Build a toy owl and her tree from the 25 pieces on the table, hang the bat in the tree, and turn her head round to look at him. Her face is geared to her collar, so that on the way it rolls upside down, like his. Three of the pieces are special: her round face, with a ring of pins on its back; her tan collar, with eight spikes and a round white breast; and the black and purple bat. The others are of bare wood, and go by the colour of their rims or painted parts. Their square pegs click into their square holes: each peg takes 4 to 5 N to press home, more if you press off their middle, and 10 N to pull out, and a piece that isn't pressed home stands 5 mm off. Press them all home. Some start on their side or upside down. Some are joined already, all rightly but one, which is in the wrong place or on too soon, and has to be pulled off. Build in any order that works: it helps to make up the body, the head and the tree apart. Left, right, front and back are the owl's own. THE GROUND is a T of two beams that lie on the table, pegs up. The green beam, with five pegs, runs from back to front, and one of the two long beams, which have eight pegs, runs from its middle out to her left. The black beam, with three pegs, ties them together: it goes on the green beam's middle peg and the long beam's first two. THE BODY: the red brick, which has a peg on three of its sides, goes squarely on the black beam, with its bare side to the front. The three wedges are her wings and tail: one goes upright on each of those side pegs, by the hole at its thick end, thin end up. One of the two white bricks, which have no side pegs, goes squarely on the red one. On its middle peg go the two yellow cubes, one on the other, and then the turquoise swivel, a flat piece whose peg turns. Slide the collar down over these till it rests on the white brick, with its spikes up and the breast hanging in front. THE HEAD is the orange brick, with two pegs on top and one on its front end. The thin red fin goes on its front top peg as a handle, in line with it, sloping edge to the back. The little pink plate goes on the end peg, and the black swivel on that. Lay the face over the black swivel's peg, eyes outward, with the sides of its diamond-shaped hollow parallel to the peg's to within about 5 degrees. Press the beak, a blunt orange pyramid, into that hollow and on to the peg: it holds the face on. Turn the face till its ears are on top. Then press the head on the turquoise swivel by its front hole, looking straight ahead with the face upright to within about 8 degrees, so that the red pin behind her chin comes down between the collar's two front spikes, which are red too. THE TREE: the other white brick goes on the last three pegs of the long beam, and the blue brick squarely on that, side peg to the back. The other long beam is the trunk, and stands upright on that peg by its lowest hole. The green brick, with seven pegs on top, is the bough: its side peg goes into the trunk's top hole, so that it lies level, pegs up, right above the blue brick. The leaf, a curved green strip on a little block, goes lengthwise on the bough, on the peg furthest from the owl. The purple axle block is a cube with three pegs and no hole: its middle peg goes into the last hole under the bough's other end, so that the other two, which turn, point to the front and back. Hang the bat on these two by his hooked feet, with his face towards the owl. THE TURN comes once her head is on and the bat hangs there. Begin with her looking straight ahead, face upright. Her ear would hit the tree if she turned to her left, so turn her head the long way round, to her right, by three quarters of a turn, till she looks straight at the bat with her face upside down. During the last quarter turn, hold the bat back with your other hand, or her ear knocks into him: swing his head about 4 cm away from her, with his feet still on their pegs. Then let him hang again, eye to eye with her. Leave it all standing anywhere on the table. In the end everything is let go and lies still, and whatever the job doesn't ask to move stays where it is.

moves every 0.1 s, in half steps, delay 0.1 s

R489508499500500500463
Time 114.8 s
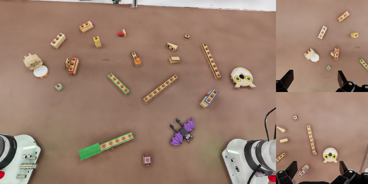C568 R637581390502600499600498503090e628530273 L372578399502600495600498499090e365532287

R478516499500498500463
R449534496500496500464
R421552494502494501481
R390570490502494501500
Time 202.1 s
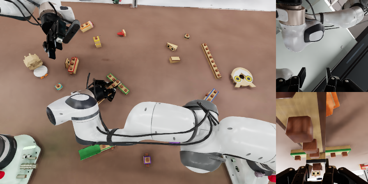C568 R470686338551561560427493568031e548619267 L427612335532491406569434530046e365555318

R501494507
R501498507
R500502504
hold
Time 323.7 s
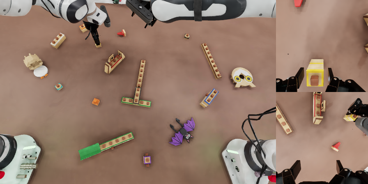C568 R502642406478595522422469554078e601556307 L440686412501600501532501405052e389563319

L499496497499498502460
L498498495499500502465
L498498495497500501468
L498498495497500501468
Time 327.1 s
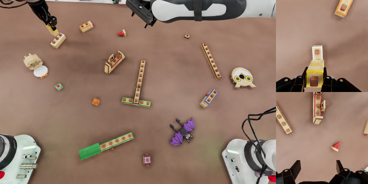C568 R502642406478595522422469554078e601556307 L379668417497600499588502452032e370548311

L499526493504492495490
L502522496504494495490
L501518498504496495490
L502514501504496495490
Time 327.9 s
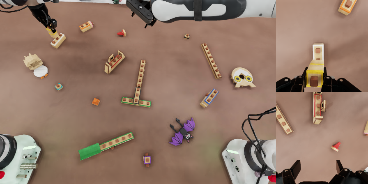C568 R502642406478595522422469554078e601556307 L378671416497600500589502455032e370548311

L498508499
L496506498
hold
hold
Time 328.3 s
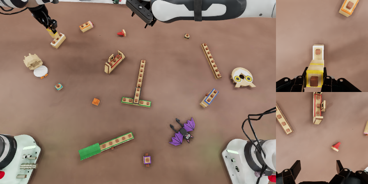C568 R502642406478595522422469554078e601556307 L378673416499600501590501457032e370548311

L503496499
L503496499
L503496499
L500496500
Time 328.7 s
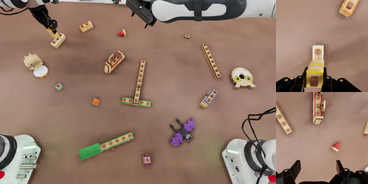C568 R502642406478595522422469554078e601556307 L379673416499600501590502457032e370548311

L498496499
L498496499
L498496499
L500496500
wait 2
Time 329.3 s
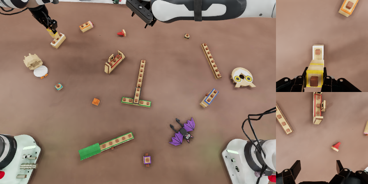C568 R502642406478595522422469554078e601556307 L378673416499600502590502456032e370548311

hold
hold
hold
hold
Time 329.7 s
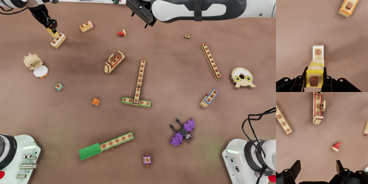C568 R502642406478595522422469554078e601556307 L378672416499600502590502456032e370548311

hold
L498504499
L498508499
L498512499
L498514499
L498516499
L497518501
L499516502
L498516504
L498514504
L498514504
L498514504
L500514504
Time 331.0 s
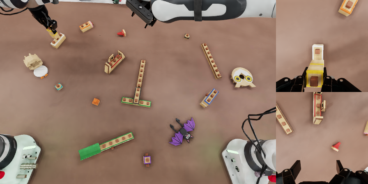C568 R502642406478595522422469554078e601556307 L378673416499600501590501456032e370548311

L499512506
L499508506
L499504506
L499498506
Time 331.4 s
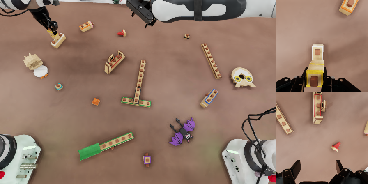C568 R502642406478595522422469554078e601556307 L378675416499600501590501456032e370549312

L500496504
L500496504
L503496504
L501496503
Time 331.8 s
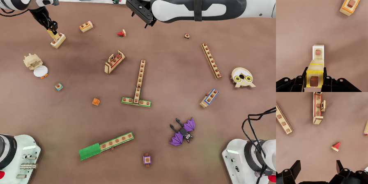C568 R502642406478595522422469554078e601556307 L378675416499600502590502456032e370549312

L502498501
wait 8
L501500498502498501490
L501500498
hold
hold
hold
L501502498
L501504498
L501506498
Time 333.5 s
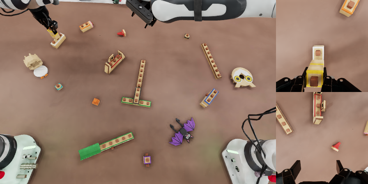C568 R502642406478595522422469554078e601556307 L378675417499600502590502456032e370549312

L501506498
L501506498
L500508500
L500510500
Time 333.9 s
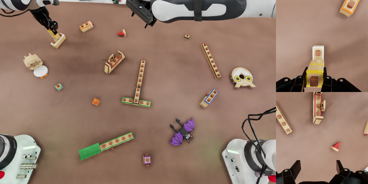C568 R502642406478595522422469554078e601556307 L378675417499600502590502456032e370549312

L500512500
L501512498
L499514497
L499514497
L499514497
L499514497
L499514497
L499514497
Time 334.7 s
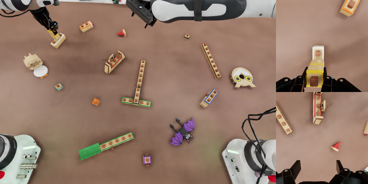C568 R502642406478595522422469554078e601556307 L378675417499600502590502456032e370549312

L499514497
L499514497
L500514496
L498510495
L497506492
L495506491499500502490
L496508489
L496508489
L496504494
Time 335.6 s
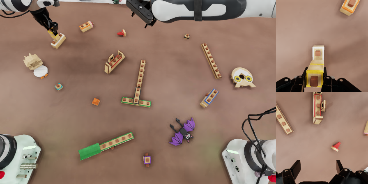C568 R502642406478595522422469554078e601556307 L378676416499600502590502457032e370549312

L495500497
L493498501499502502490
L492498503
L490498506
L494498508502500501490
L495496511502498501490
L497496512
L501498512
L504498511502500501490
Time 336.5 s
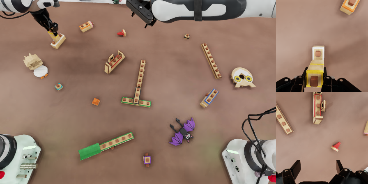C568 R502642406478595522422469554078e601556307 L378677416499600502590502457032e370549312

L506500507502504501490
L506500505
L506502501500502500490
L503502499
L500504496497498501490
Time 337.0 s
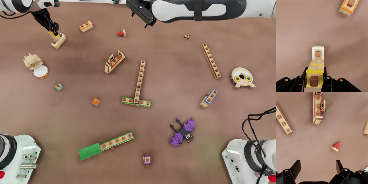C568 R502642406478595522422469554078e601556307 L379677416499600503590502457032e370549312

L497504496
L495504497
L495504497497500501490
L496504500
L496504500
L496504500
L496504500
L496504500
L496504500
L496504500
L496504500
L496502500
L496502500
L496502500
L496502500
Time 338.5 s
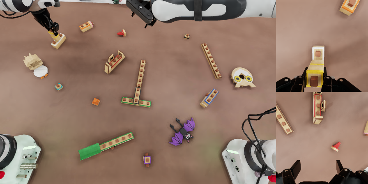C568 R502642406478595522422469554078e601556307 L379677416499600502590501457032e370550313

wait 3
L498508499
L499514497
L500520496498500499490
L500524496
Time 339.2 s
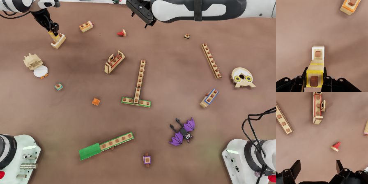C568 R502642406478595522422469554078e601556307 L378678416499600501590501457032e370550313

L503524495
L503530495497500501490
L502534492
L502540490
L502544490
L501548487
L501550487496500500490
L501554487
L502556486
L502558486
L502558486
L502558486
L502558486
L502558486
L502558486
L502558486
L502556486
L502556486
L500540491
L500524496497500501490
L501512498
L499502502500500500490
R504506497496502503500 L499498502
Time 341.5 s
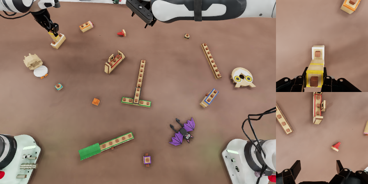C568 R502642406478595522422469554078e601556307 L378678416499600500590501457032e370550313

R505512494492506507500 L500494500
R510528487482514516500 L500482500
R515542478471522524500 L502470501
R518560466456530532500 L507454499
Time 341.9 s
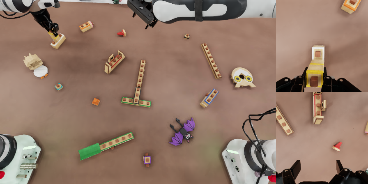C568 R504644405476595520425469558078e602556308 L378678416499600500590501457032e370550313

R521574461445536538500 L514438498
R520584458437540539500 L538428489503504499490
R515588458433542539500 L564422477503504499490
R506578463436538536500 L601424459504508500490
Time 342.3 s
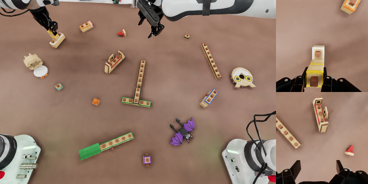C568 R510655400465594502441476577078e609557312 L379675416499600499590500457032e370550312

R500566467441534532500 L630430444504508500490
R491544472451524523500 L649438429504510500490
R486526478462518520500 L653442420504510502490
R478504485473510514500 L648444415504510502490
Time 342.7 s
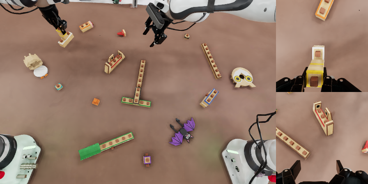C568 R514667395453587486456491590078e615563318 L397669411501600499588499453032e374546308

R473490492483506512500 L643442417505510503490
R473484496489504510500 L639442420505510503490
R474484499490502511500 L637442421505510503490
R478486501491502509500 L637444421505510503490
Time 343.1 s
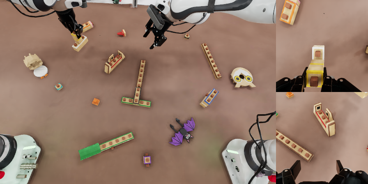C568 R514668394452586482459496591078e616565319 L420665401501600499586498449032e380543303

R479486501491502509500 L638444423505510503490
R483490503492500507500 L637446425505510503490
R488496503495500506500 L638444428505510503490
R492500503 L637446434505510503490
